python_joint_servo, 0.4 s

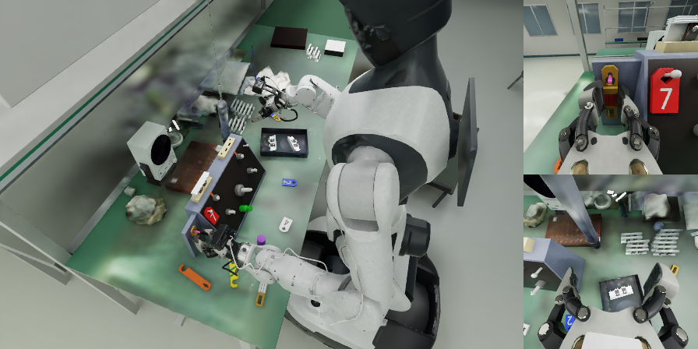R joints -88 -75 90 -126 -73 1 63, 463 -228 207, 81 16 -56, 17 -98 -3, 120. L joints 106 -70 -80 -91 67 12 34, 413 328 136, 99 7 12, 7 -100 0, 24. Camera 48 628 995, 26 -56 -79, -91 -41 0
right.servo_j([-1.539, -1.314, 1.565, -2.192, -1.276, 0.017, 1.093])
right.gripper.move(0.120)
left.servo_j([1.846, -1.222, -1.402, -1.585, 1.168, 0.210, 0.596])
left.gripper.move(0.024)

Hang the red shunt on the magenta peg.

left.servo_j([1.835, -1.227, -1.399, -1.562, 1.168, 0.204, 0.610])
left.gripper.move(0.000)
